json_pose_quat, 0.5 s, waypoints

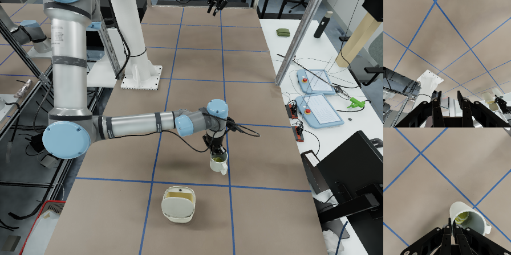R 498 -699 153, 3 -4 -100, 70 -71 6, 6. L 474 154 409, -41 -40 -82, 70 -71 0, 45. Camera 418 -1155 988, -3 58 -81, 100 5 0
{"right": {"position": [0.498, -0.699, 0.153], "rotation": [0.027, 0.925, 0.378, 0.007], "gripper": 0.006}, "left": {"position": [0.474, 0.154, 0.409], "rotation": [0.115, 0.883, 0.360, -0.280], "gripper": 0.045}}

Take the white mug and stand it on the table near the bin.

{"right": {"position": [0.498, -0.697, 0.114], "rotation": [0.027, 0.925, 0.379, 0.006], "gripper": 0.000}, "left": {"rotation": [0.116, 0.883, 0.360, -0.280]}}
